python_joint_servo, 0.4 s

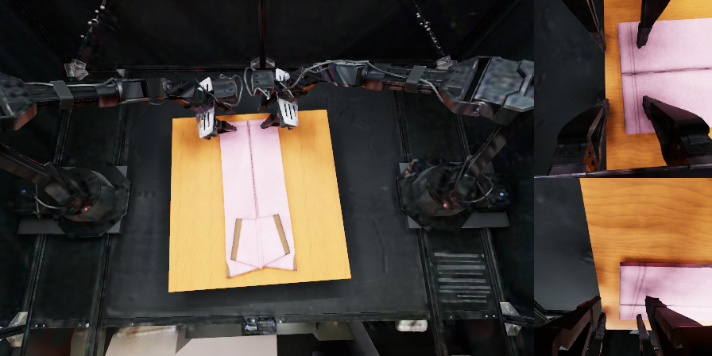R joints -32 16 13 40 36 -64, 198 4 112, -7 62 -78, -99 -12 0, 40. L joints 36 2 35 -50 25 74, 190 86 111, 5 -63 -77, -100 -7 0, 40. Camera -200 5 840, 30 -1 -95, -2 -100 1
right.servo_j([-0.561, 0.273, 0.229, 0.693, 0.624, -1.115])
right.gripper.move(0.040)
left.servo_j([0.624, 0.028, 0.616, -0.871, 0.444, 1.285])
left.gripper.move(0.040)

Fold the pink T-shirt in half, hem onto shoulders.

right.servo_j([-0.562, 0.293, 0.262, 0.728, 0.588, -1.151])
right.gripper.move(0.000)
left.servo_j([0.623, 0.051, 0.649, -0.948, 0.410, 1.353])
left.gripper.move(0.000)
